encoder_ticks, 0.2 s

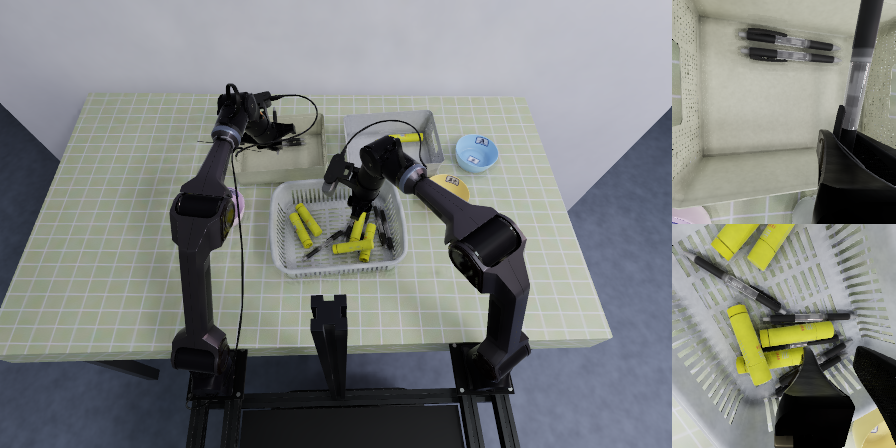R joints 34 114 -95 4 67 -36, 348 -29 122, 15 12 -98, 93 -35 10, 35. L joints -9 127 -123 -11 66 -12, 533 185 116, 32 -18 -93, 6 -98 21, 14. Camera -138 14 894, 48 2 -87, 0 -100 -2
2434,3341,964,2098,2809,1636,35,1945,3497,645,1921,2804,1911,14

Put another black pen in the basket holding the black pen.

2491,3335,990,2110,2821,1594,36,1968,3579,577,1893,2801,1982,0
